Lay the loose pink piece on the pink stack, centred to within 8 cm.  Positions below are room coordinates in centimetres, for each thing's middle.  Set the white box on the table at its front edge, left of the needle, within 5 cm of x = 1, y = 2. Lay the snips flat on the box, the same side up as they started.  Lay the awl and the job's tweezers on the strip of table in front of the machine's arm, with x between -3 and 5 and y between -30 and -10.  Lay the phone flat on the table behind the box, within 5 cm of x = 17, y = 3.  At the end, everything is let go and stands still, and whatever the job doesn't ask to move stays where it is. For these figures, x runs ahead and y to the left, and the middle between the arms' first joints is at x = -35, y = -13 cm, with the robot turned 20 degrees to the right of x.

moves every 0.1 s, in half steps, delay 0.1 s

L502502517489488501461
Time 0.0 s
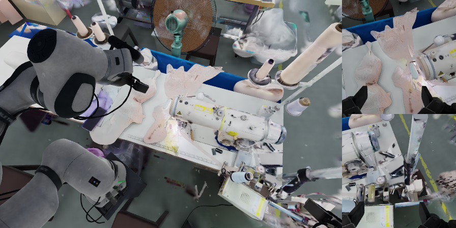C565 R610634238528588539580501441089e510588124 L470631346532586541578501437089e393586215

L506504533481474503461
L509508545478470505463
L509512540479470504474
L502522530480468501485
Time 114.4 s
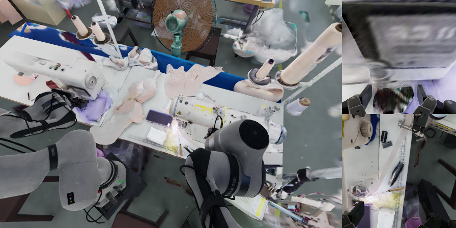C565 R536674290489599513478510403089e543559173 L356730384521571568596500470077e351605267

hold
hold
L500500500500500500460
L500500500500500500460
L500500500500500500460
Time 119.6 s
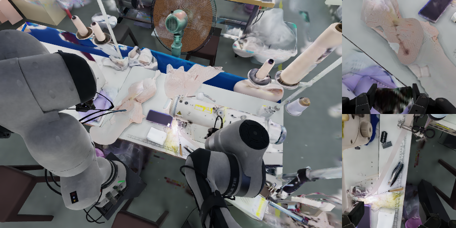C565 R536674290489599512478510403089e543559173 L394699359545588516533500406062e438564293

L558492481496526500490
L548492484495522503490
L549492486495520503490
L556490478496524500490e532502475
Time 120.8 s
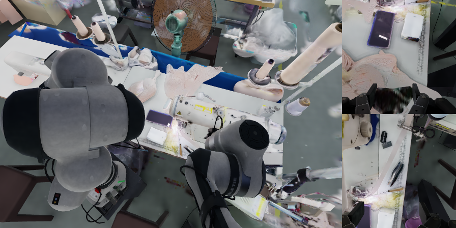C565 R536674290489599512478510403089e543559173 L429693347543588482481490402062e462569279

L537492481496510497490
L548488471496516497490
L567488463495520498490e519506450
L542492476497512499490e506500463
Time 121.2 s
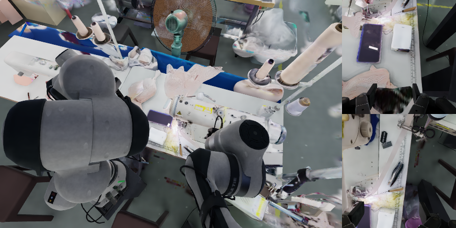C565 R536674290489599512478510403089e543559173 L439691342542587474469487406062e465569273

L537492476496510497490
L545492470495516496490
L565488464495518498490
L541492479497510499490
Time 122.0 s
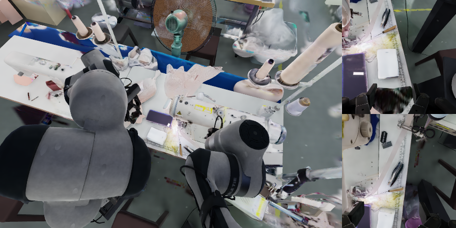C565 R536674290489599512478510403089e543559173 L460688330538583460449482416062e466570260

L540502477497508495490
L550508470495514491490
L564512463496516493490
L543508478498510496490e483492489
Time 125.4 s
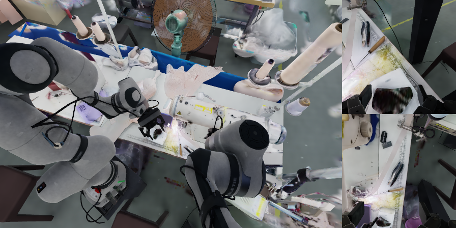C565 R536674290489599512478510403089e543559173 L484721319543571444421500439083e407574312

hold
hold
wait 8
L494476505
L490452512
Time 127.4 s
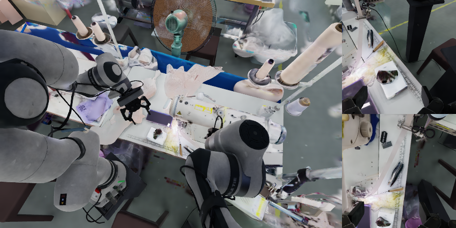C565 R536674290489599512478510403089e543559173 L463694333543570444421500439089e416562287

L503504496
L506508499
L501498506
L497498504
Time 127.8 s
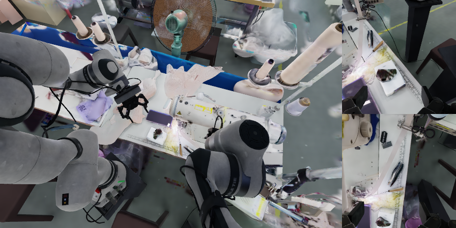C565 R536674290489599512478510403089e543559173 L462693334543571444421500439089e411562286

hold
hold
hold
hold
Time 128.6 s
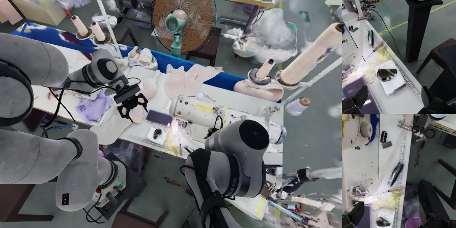C565 R536674290489599512478510403089e543559173 L462693334543571444421500439089e410562286

hold
hold
hold
hold
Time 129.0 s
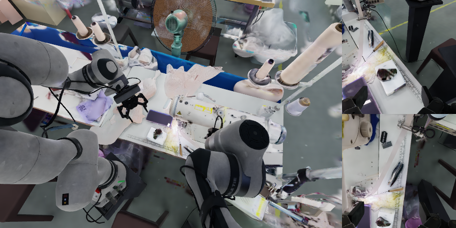C565 R536674290489599512478510403089e543559173 L462693334543571444421500439089e410562286

hold
hold
hold
hold
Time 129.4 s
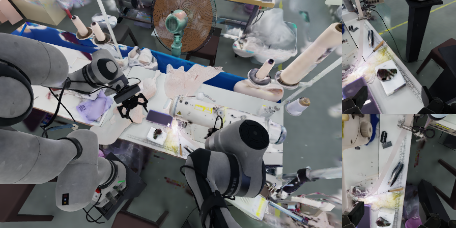C565 R536674290489599512478510403089e543559173 L462693334543571444421500439089e410562286

done
